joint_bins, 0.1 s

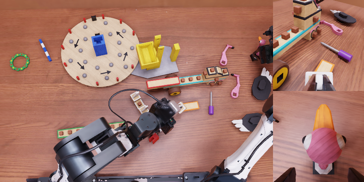R joints -34 139 117 -48 -21 -43, 485 -510 63, 46 12 -88, 22 -98 -2, 53. L joints -56 116 35 65 2 -5, 255 -141 89, 50 -82 -26, -84 -54 9, 5. Camera 48 24 895, 32 -2 -95, -3 -100 1

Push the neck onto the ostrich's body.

128 128 127 128 128 128 118 128 128 128 128 128 128 0
